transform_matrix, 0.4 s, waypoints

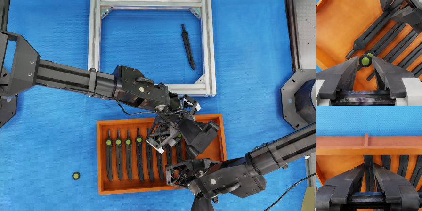R -180 -108 17, 11 -1 -99, -7 100 -2, 12. L -92 -74 37, -27 -30 -91, -76 65 2, 20. Camera -162 16 787, 19 -4 -98, 1 -100 4
right matrix: -0.991 -0.074 0.109 -0.180 -0.076 0.997 -0.008 -0.108 -0.108 -0.016 -0.994 0.017; gripper: 0.012
left matrix: -0.590 -0.759 -0.275 -0.092 -0.698 0.650 -0.299 -0.074 0.406 0.016 -0.914 0.037; gripper: 0.020

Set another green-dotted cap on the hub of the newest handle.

right gripper: 0.004
left matrix: -0.584 -0.764 -0.273 -0.089 -0.687 0.645 -0.334 -0.083 0.431 -0.007 -0.902 0.054; gripper: 0.013
